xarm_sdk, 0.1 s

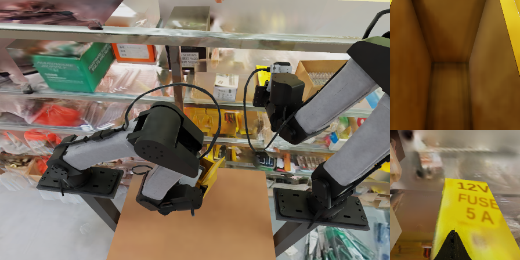R 341 -187 422, 98 6 -20, 6 -100 -1, 0. L 109 2 152, 69 -42 -59, -46 -88 9, 61. Camera -245 -33 851, 65 8 -76, 13 -99 0
right.set_servo_cartesian([341.1, -187.3, 421.7, -177.6, -78.4, 1.0])
right.set_gripper_position(0)
left.set_servo_cartesian([108.6, 1.5, 152.5, 171.3, -53.4, -20.6])
left.set_gripper_position(552)

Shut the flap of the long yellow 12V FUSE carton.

right.set_servo_cartesian([336.5, -190.6, 414.8, -181.8, -77.6, 4.2])
left.set_servo_cartesian([109.2, 16.8, 119.8, 180.2, -52.8, -28.3])
left.set_gripper_position(499)
